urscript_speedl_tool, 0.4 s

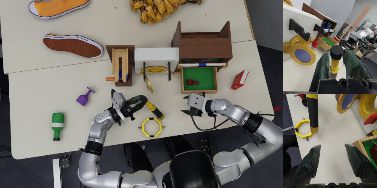R 179 996 155, -71 68 17, 25 2 97, 50. L 10 918 163, 87 2 49, 44 -48 -76, 24. Camera 1106, 0 98 20, 100 0 0

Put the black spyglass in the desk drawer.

speedl(in_tool([-0.016, -0.048, 0.074, -0.14, 0.52, 0.23]), a=5) # right
rq_move(97) # right
speedl(in_tool([-0.036, -0.096, 0.017, -0.05, 0.22, -0.51]), a=5) # left
rq_move(234) # left
